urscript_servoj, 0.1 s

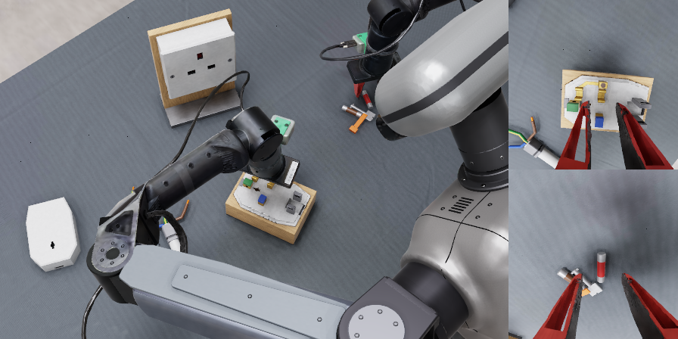R joints 21 132 -67 -19 -81 96, 398 -266 34, 0 0 -100, -46 -89 0, 42. L joints -27 153 -58 21 78 -30, 363 60 104, 7 -25 -97, -91 -41 3, 28. Camera -28 461 1132, 36 -33 -87, -68 -73 0
servoj([0.3657, 2.3108, -1.1719, -0.3399, -1.4198, 1.6675]) # right
rq_move(147) # right
servoj([-0.4753, 2.6789, -1.0058, 0.3750, 1.3541, -0.5322]) # left
rq_move(183) # left

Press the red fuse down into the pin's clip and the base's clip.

servoj([-0.5776, 2.6643, -0.9651, 0.2849, 1.3454, -0.5666]) # left
rq_move(178) # left
